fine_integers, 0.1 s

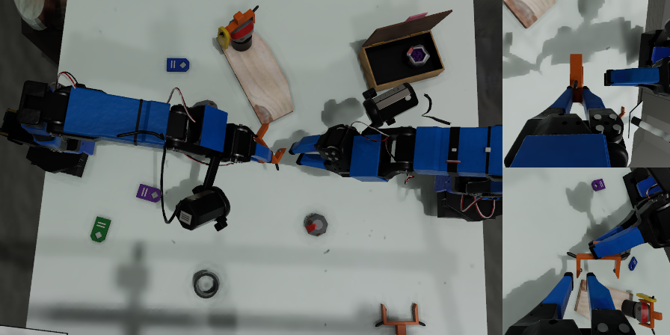R 14 -58 121, 2 72 -70, 49 60 63, 17. L 2 -8 114, 0 -69 -72, -3 -72 69, 11. Camera -118 1 722, 16 2 -99, 12 -99 0
1356,-5831,12086,-7105,-26462,-11232,1683,162,-755,11393,23807,-325,171,1123

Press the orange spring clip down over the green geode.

1345,-5830,12086,-7106,-26461,-11235,2029,161,-777,11412,23791,-325,171,0
